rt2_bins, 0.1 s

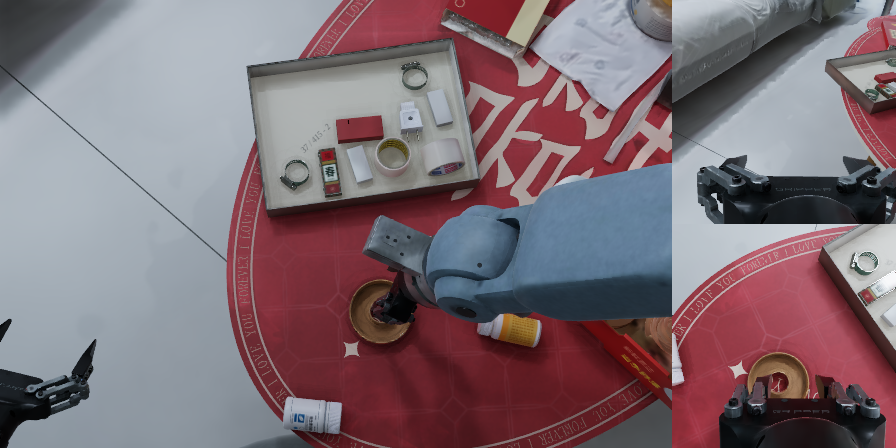R 348 -60 76, 10 23 -97, 91 -41 0, 48. L 299 330 129, 77 -22 -59, -25 -97 3, 104. Camera 163 4 1101, 25 -1 -97, -2 -100 0

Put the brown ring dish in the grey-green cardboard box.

0 126 127 127 128 127 128 135 128 128 128 128 128 128 0
